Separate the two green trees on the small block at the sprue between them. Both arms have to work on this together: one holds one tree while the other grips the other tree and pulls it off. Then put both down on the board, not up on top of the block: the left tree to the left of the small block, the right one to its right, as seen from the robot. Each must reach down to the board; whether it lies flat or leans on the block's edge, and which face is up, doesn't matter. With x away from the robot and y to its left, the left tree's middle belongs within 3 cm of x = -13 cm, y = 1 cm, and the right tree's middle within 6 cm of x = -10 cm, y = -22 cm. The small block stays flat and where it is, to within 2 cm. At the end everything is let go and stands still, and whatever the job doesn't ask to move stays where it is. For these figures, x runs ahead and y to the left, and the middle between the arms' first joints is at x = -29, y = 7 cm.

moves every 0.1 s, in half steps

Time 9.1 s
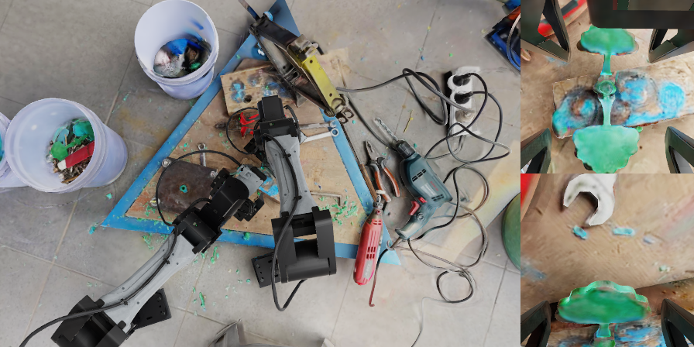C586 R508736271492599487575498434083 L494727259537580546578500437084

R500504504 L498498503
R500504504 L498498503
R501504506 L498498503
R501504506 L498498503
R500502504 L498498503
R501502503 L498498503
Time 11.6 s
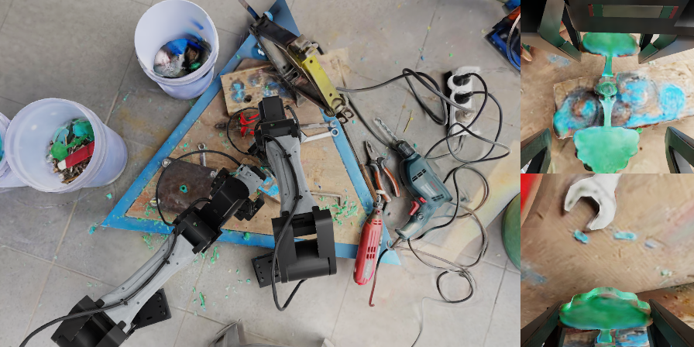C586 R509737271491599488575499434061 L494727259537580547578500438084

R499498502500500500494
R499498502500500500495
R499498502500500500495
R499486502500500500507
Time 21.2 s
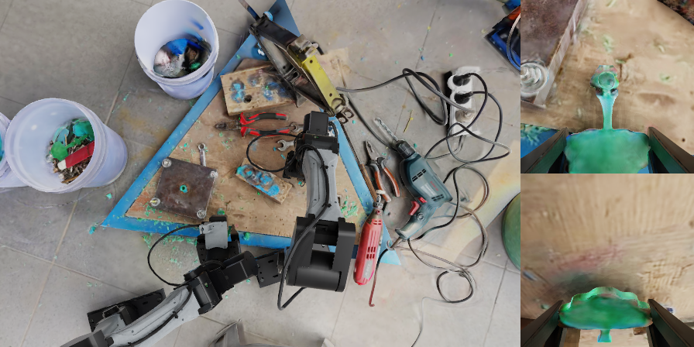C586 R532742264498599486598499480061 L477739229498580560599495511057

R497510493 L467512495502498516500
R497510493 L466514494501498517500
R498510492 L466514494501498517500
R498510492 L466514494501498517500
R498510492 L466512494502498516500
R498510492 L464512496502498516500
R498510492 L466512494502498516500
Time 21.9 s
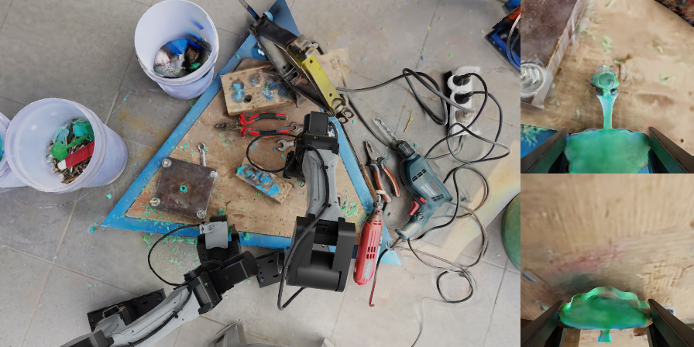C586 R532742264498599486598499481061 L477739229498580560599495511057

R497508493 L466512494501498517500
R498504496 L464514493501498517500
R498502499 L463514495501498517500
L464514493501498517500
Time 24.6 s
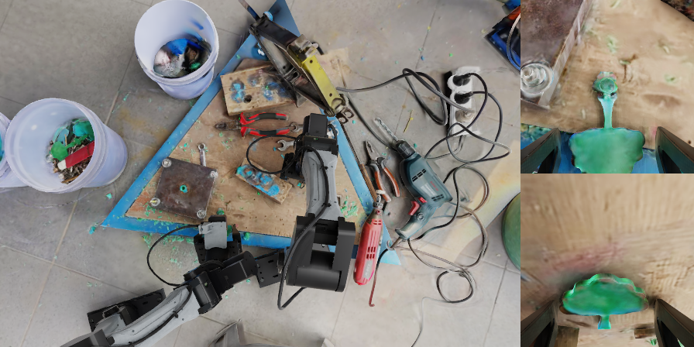C586 R532743263498599485598499481073 L475740229495580560599497511070

R500416504502500501505 L477428485500498512508
R502378508503500499505 L485388483502498508508
R501372506503500499505 L488380482503500507507
R500384493 L478398479501500510500
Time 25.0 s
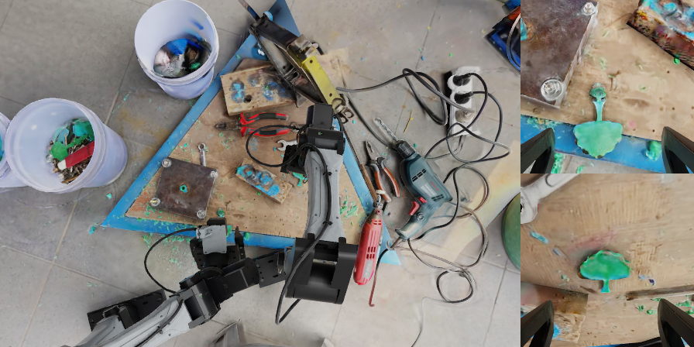C586 R533727267498599489598499480079 L478724228498579562599494511079

R498430477492500502500 L464448479496498517500
R498462477490500501500 L461480482495498518500
R498480482493500500500 L468494487497498515500
R500482493 L475494491500498512500
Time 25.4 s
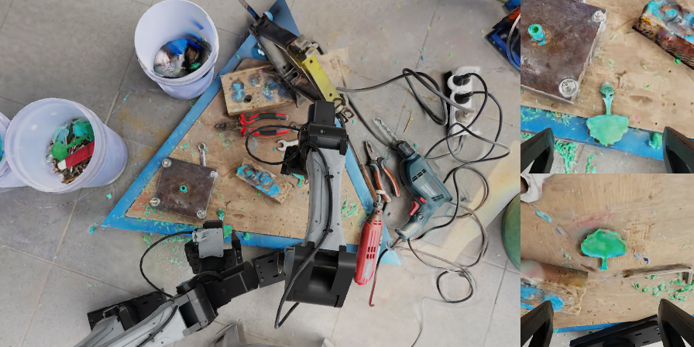C586 R532723264498599485598499481079 L475721226495580560599498512080

R501482498 L480492494502498508500
R502484501 L484490495502500508500
R501484503 L484490495502500508500
R500484504 L484490495502500508500
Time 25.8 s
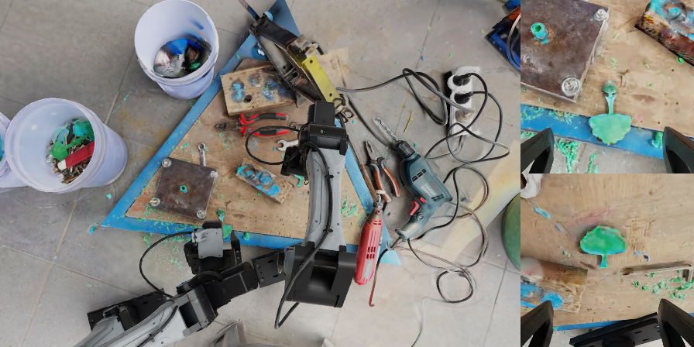C586 R532723264498599484598499481079 L475721226494580560599498512080

R500484504 L486490496503500507500
R501484503 L487490499503500507500
R501484503 L487490499503500507500
R501484503 L487490499503500507500
R500484504 L487490499503500507500
R501484503 L488490497503500507500
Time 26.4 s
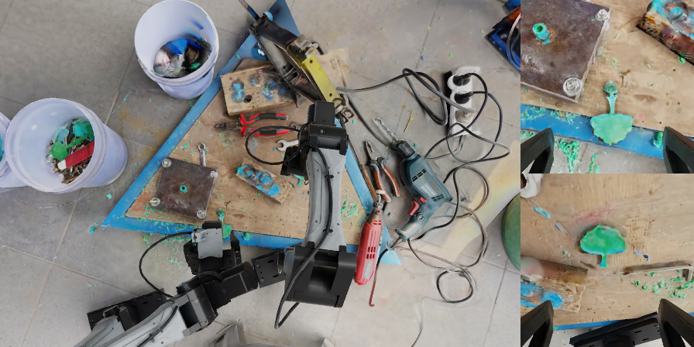C586 R532722264498599484598499481079 L474721226493580560599500512080

R500484504 L488490497
R501486503 L492490497
R500486504 L494490498
R501488506 L496492500
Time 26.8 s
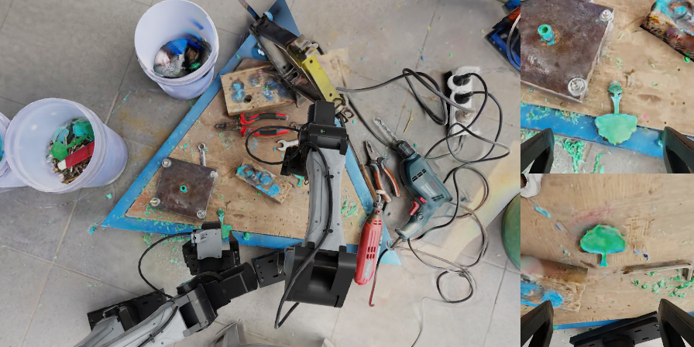C586 R532722264498599484598499481079 L474721226492580560599501512080

R500488504 L496492500
R501488506 L497492498
R501488506 L497490498
R501488506 L497490498
R500488504 L496492500
R500488504 L496492500
R501488503 L496492500
R501490503 L497492498
R501490503 L497492498
R501490503 L496492500
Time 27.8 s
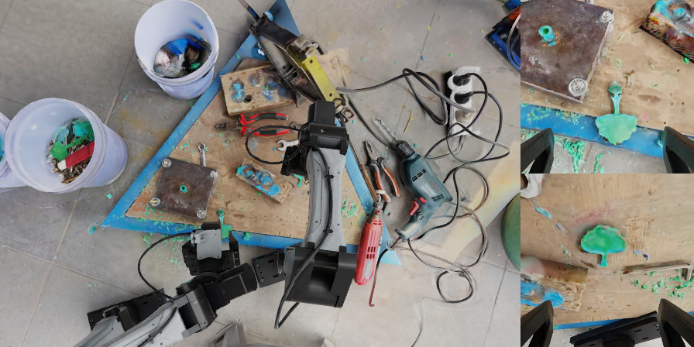C586 R532722264498599484598499481079 L473720226492579560599501512080

R501490503 L498494499
R501490503 L498496499
R501492503 L498496499
R500494500 L498496499
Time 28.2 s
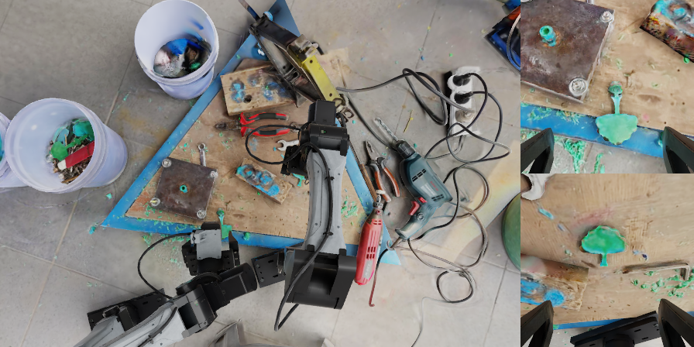C586 R532721264498599485598499481079 L473720226492579560599501512080

L498496499
L498496499
L498494499
L498496499
L500496500
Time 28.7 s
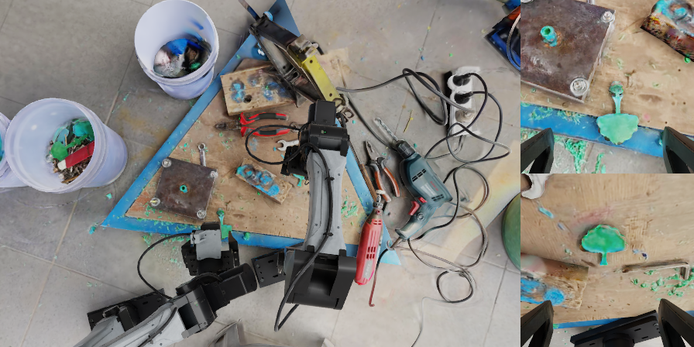C586 R532721264498599485598499481079 L473720225491579560599502512080

L500496500
hold
hold
hold
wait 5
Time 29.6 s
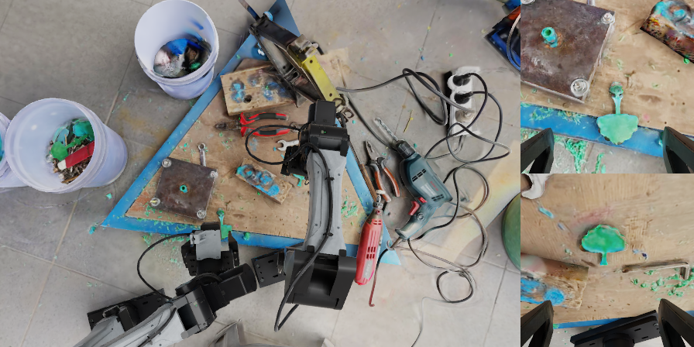C586 R532721264498599485598499481079 L473720225492579560599502512080

hold
hold
hold
hold
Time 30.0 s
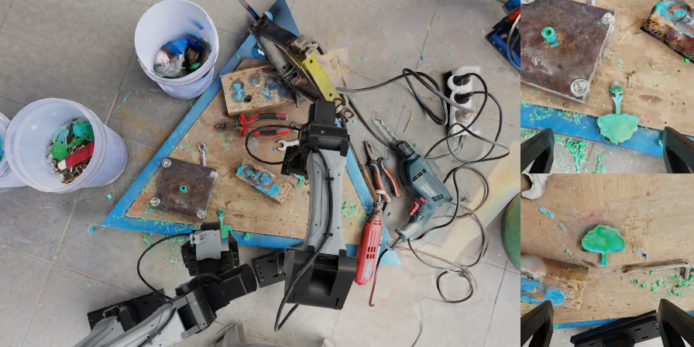C586 R532721264498599485598499481079 L473720225491579560599502512080

done
